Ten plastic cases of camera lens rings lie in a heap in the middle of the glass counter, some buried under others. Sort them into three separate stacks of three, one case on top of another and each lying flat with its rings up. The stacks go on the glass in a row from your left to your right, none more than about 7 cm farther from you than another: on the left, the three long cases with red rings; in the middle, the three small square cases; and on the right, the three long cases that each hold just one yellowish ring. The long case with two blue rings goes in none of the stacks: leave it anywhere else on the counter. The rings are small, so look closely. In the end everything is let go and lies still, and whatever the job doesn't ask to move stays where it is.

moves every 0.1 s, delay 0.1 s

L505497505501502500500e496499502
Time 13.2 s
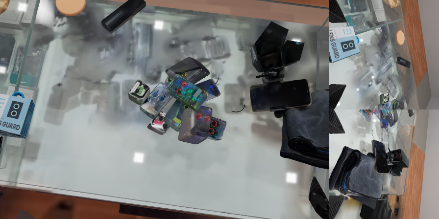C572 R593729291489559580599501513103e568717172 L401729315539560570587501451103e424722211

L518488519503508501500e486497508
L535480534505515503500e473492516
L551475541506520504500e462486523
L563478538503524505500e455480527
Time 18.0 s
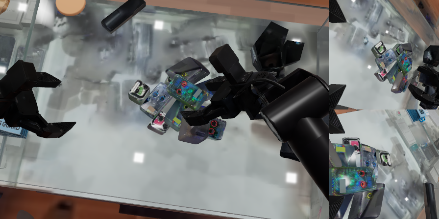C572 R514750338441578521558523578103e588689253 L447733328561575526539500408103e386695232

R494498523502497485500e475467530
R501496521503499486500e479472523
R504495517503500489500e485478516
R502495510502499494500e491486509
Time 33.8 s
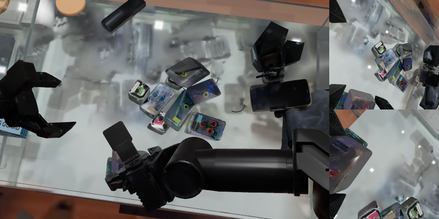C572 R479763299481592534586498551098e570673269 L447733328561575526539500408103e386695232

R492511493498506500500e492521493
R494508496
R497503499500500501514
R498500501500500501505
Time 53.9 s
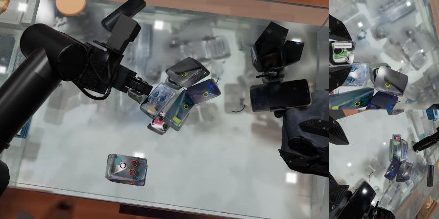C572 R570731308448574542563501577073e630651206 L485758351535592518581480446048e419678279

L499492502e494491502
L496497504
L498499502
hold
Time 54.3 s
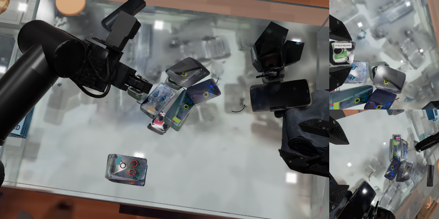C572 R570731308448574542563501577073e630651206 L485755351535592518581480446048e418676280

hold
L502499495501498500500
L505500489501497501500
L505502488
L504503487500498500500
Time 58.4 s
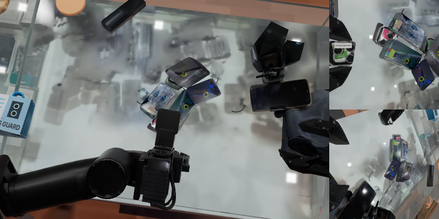C572 R570731308448574542563501577074e630651206 L504760303510593536599496483048e414700261

L505505487501497501500
L506505488
L505507488499499501500e504499504
L505508489500498501500e505498505
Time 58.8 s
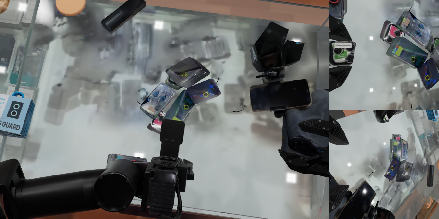C572 R570731308448574542563501577074e630651206 L506762299507593537599497487048e416702260

L505507489500499501500
L505506490500498501500
L504505492
L503507493e503497504
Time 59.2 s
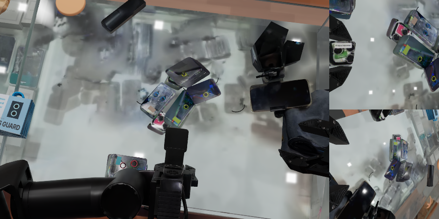C572 R570731308448574542563501577074e630651206 L507764296505593538599499490048e418702261

L501507497e501494507
L500502501501500501515
L499501501500500501515
L499501500500500500512
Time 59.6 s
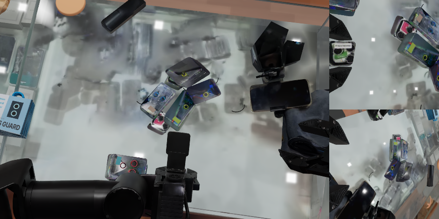C572 R570731308448574542563501577074e630651206 L508766295505593537600499490054e419701263

L500500500500500500505
hold
hold
hold
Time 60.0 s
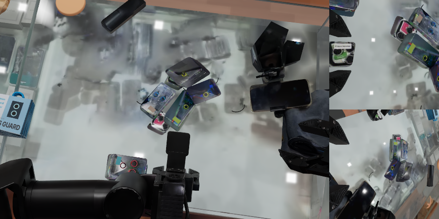C572 R570731308448574542563501577074e630651206 L507766295504593537600499490062e419701263

hold
L500494499
L501488499
L501484501
L500488503
L499487504502500500513
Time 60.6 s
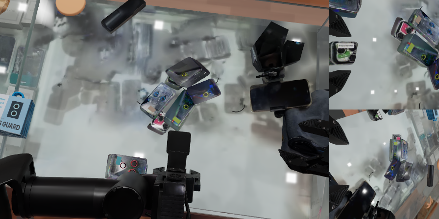C572 R570731308448574542563501577074e630651206 L508762294505593536600499490062e419698266

L499486502501500500513
L499485502501501500510
L499490504
L499496503e500492506
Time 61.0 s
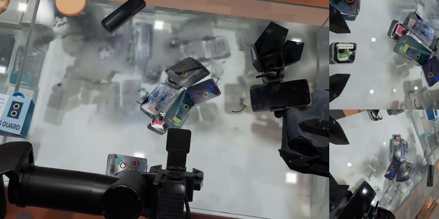C572 R570731308448574542563501577074e630651206 L508757294505593537599499490075e418692270

Le501495504
hold
hold
hold
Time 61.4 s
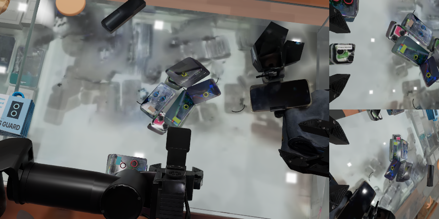C572 R570731308448574542563501577074e630651206 L508757295505593537600499490075e418690272

hold
L502500502e501500500
L506500510502502498500e501499501
L511500522505504497500e501497503
L513499533507506496500e501495504
L516497540508508495500e501493505
L516497546508510495500e501491506
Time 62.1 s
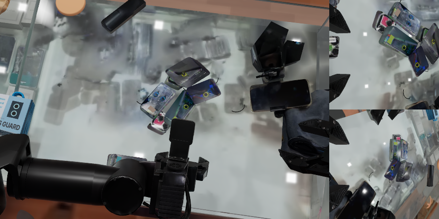C572 R570731308448574542563501577074e630651206 L513757304513589543598494482075e419689273

L514497550508511496500e501490507
L510497552508511496500e501489507
L507497551506513497500e501488507
L501499548504513498500e501488507
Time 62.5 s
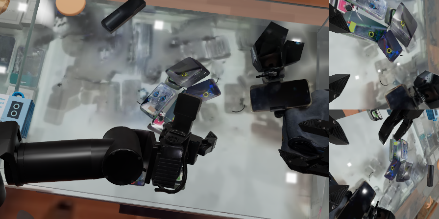C572 R570731308448574542563501577074e630651206 L520756322529583547592489463075e419685275

L495499547503512499500e501487507
L488501540500512500500e501487507
L481501535497511501500e501486507
L476500530495509501500e501486507
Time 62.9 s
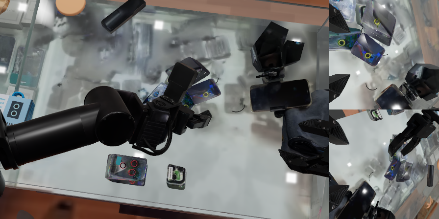C572 R570731308448574542563501577074e630651206 L518757337540582541582488445075e419680278

L472500525494507501500e501487506
L470499519492505501500e501488505
L469498513491504501500e501489505
L471496509491502500500e501489504
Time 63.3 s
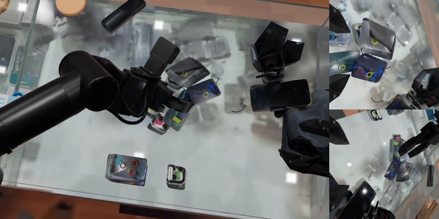C572 R570731308448574542563501577074e630651206 L507758344543586526575481437075e419675280

L475495505491501500500e501491504
L478495504493501500500e501492503
L485495503495500499500e501494502
L491497501497500500500e501497501
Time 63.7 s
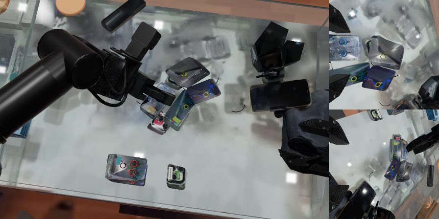C572 R570731308448574542563501577074e630651206 L498757345544588514573473438075e419672282

L495499502e501499501
hold
hold
hold
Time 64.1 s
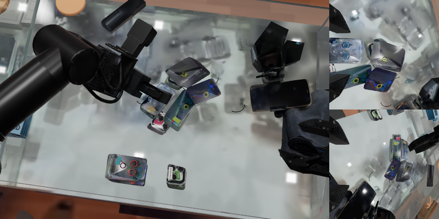C572 R570731308448574542563501577074e630651206 L496756346544589513574472438075e419671282

hold
L500506500
L500511500
L501516498
L501517496499499501500
L501516496
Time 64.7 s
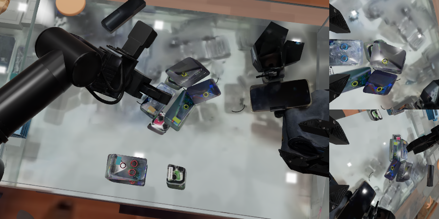C572 R570731308448574542563501577074e630651206 L497760346544589513574473438075e420672282

L501510497
L501508497
L501509498
L501508498499500500494
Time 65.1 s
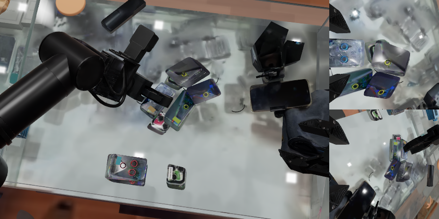C572 R570731308448574542563501577074e630651206 L497763346544589513574473439075e421674282

L500505498499500500494
L500502499500500500488
L500501499500500500488
L500501499500500500488
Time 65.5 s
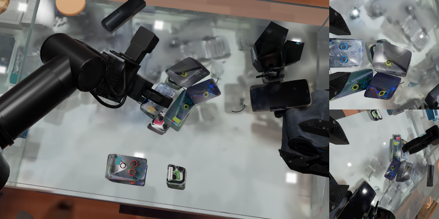C572 R570731308448574542563501577074e630651206 L497764345544589512574472439066e422674282

L499502499500500500488
L499502499500500500488
L499502499500500500488
L499502499500500500489
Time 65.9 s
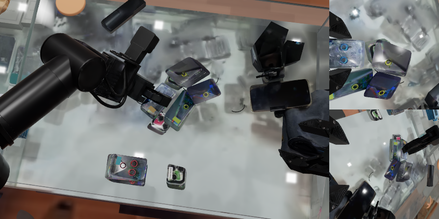C572 R570731308448574542563501577074e630651206 L497764345544589513574472439056e422674282

L499502499500500500494
L499502499499500500494
L499496499499500500494
L499490499500500501504
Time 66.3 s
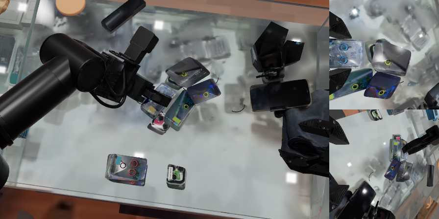C572 R570731308448574542563501577074e630651206 L497764345544589512574471439056e422674282

L500485500
L501487503
L500487503
L500485501
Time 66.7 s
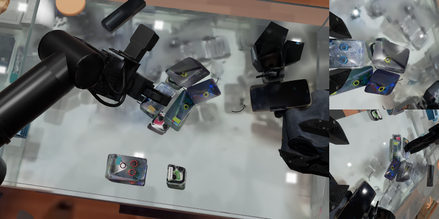C572 R570731308448574542563501577074e630651206 L497760345544589512574472439056e421673282

L500482503
L500488503
L500494502
L500498501
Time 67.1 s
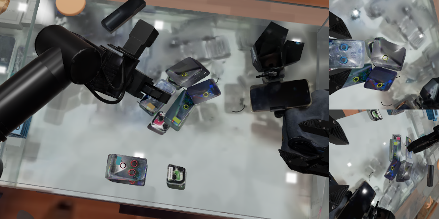C572 R570731308448574542563501577074e630651206 L497756345544589512574472439056e420671282

L500498501
L500498501
L501498501
L500498501
L500498501
L500498501
L500498501
L500498501
L501498501
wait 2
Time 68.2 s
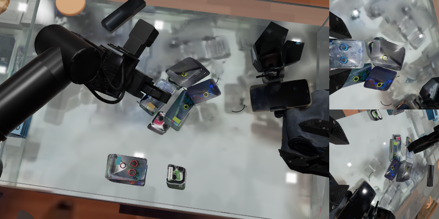C572 R570731308448574542563501577074e630651206 L497756345544589512574472439056e419671282

hold
L487502505502500502500e494497499
L454508514507500507500e478491495
L417513520511499513500e461484488
L398514515511499516500e453480482
L406511506509500513500e456481480
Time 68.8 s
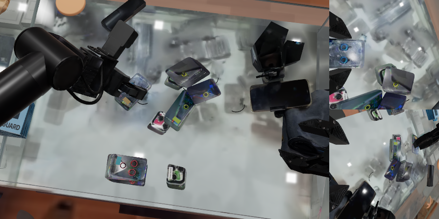C572 R570731308448574542563501577074e630651206 L470760351529592524577492437056e409667278

L437507499505500508500e470487484
L472503498502500504500e487494492
L496500500
hold
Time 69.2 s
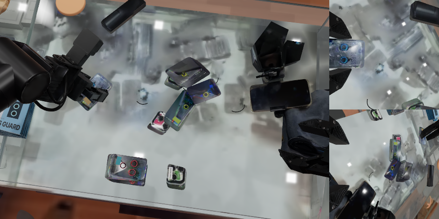C572 R570731308448574542563501577074e630651206 L454762351523593528577500436055e399663274

hold
L500500500500500500504
L500500500500500500504
hold
